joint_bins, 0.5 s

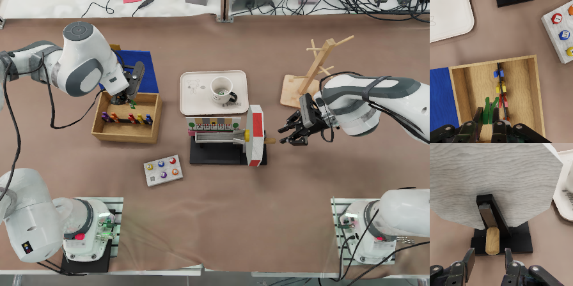R joints -6 -8 37 -157 82 136 -124, 298 -216 135, -12 67 -73, 98 -2 -18, 40. L joints -59 -14 38 -144 11 134 71, 420 362 207, 3 -2 -100, -98 19 -3, 14. Camera -43 27 1046, 32 1 -95, 0 -100 -1

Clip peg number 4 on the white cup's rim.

128 128 128 128 128 128 128 119 114 151 123 147 106 135 147 0
